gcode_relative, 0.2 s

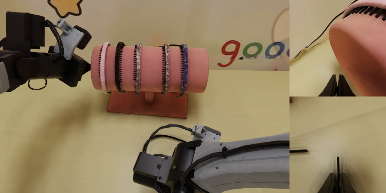R 181 -77 18, 59 -25 -77, -39 -92 0, 9. L 373 219 150, 64 -41 -65, -54 -84 0, 5. Camera -45 27 591, 59 5 -80, 6 -100 -3

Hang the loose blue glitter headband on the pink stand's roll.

T1 G91 G1 X0.1 Y-0.4 Z0.2 A0.2 B0.0 C-0.1 S0.0
T2 G91 G1 X0.0 Y0.0 Z0.0 A0.0 B0.0 C0.0 S0.0
